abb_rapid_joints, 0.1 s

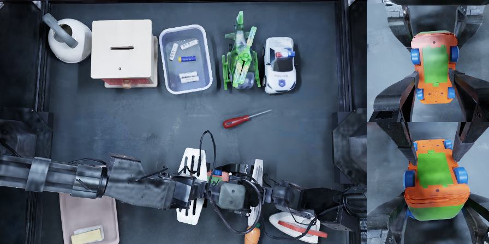R joints 28 12 53 52 -40 -23, -92 -71 45, 13 82 -55, 99 -16 0, 60. L joints -9 22 3 4 44 -7, -84 -36 90, -3 -35 -94, -99 12 -2, 43. Camera -11 -10 749, 11 4 -99, 1 -100 -4
T_ROB_R: MoveAbsJ [28.2,12.2,52.8,52.3,-39.8,-22.6], vmax, fine, tool0;
T_ROB_R: g_MoveTo 59.7;
T_ROB_L: MoveAbsJ [-9.4,22.5,2.8,4.5,43.8,-6.9], vmax, fine, tool0;
T_ROB_L: g_MoveTo 43.0;

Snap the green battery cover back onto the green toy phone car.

T_ROB_R: MoveAbsJ [28.2,12.2,52.7,53.0,-39.2,-23.1], vmax, fine, tool0;
T_ROB_R: g_MoveTo 18.8;
T_ROB_L: MoveAbsJ [-7.5,17.3,3.7,3.6,47.4,-4.7], vmax, fine, tool0;
T_ROB_L: g_MoveTo 42.6;
